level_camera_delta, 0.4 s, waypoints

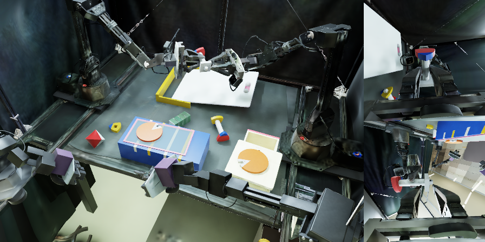R 114 566 918, -97 -2 -23, 22 10 -97, 29. L 78 566 957, 97 4 25, 6 -100 -7, 17. Camera 800, 0 68 73, 100 0 0

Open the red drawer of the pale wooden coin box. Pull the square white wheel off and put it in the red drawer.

R500502501499500500495 L500500500500500500483
